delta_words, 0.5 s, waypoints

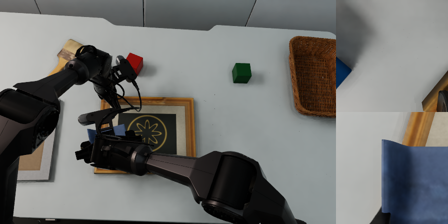R -113 773 251, -11 93 36, 96 0 29, 88. L -142 826 428, -2 100 7, 52 7 -85, 0. Camera 852, 5 91 42, 100 -6 0

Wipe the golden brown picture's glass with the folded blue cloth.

R right 160 up 39 away 88 tipnear 1 cw 7 tipright 2 close 42 L left 1 down 9 near 2 tipaway 0
